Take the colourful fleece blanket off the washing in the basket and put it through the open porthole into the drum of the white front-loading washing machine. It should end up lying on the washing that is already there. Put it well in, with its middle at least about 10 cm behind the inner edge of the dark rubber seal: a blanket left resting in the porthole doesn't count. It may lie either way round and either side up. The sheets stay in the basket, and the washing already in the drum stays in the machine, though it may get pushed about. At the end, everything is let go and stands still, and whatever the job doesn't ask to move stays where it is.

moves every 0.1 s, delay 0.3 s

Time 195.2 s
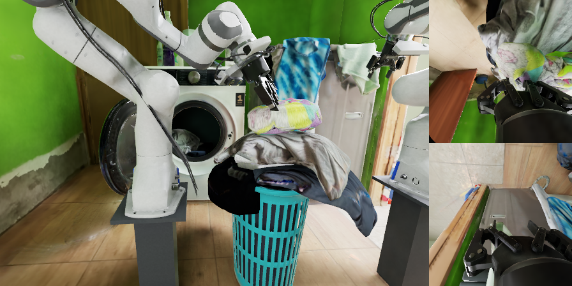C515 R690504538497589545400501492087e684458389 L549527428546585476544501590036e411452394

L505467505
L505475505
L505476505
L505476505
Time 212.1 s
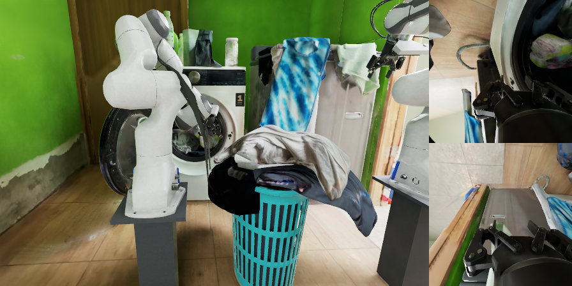C515 R690504538497589545400501492087e684458389 L507582585545574550458468585063e432463493

L489484482498498503500
L490484484498497502500
L489485486499497502500
L489486486499497502500
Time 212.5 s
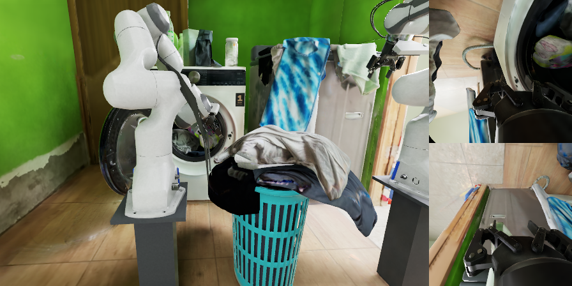C515 R690504538497589545400501492087e684458389 L508580579544576548460469586063e433459490

L488486487499497502500
L488487490499497502500
L487488493500497502500
L487489495500497502500
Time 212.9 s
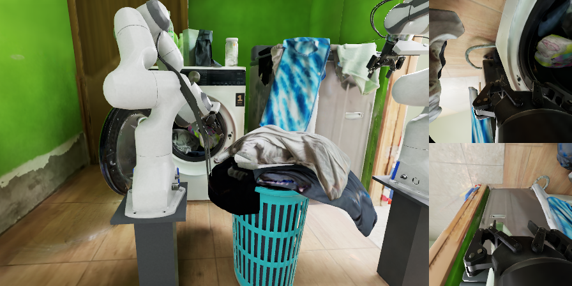C515 R690504538497589545400501492087e684458389 L509579576544576547460470587063e433457489

L487490496500497502500
L487490496500497502500
L488490496500497502500
L489490497500497502500
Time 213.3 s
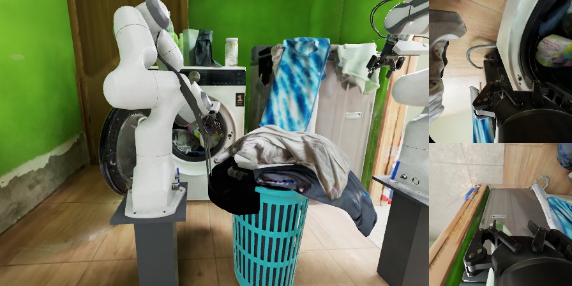C515 R690504538497589545400501492087e684458389 L509578576544577547460470587063e433456487

L492492498
L495494499
L498497500
L500500500
